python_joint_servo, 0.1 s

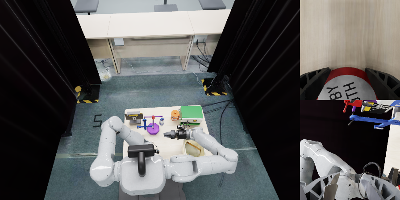R joints -72 -13 33 -95 104 42 61, 285 -162 260, 7 100 -6, 6 -7 -100, 40. L joints 7 -89 49 -103 -95 31 22, 200 -56 14, 0 -17 -98, -100 0 0, 59. Camera -155 -43 1414, 56 -1 -83, -5 -100 -2
right.servo_j([-1.260, -0.230, 0.569, -1.653, 1.820, 0.731, 1.065])
right.gripper.move(0.040)
left.servo_j([0.123, -1.561, 0.863, -1.793, -1.661, 0.540, 0.388])
left.gripper.move(0.059)

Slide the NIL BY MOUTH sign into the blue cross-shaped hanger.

right.gripper.move(0.041)
left.servo_j([0.115, -1.509, 0.879, -1.834, -1.626, 0.534, 0.389])
left.gripper.move(0.060)
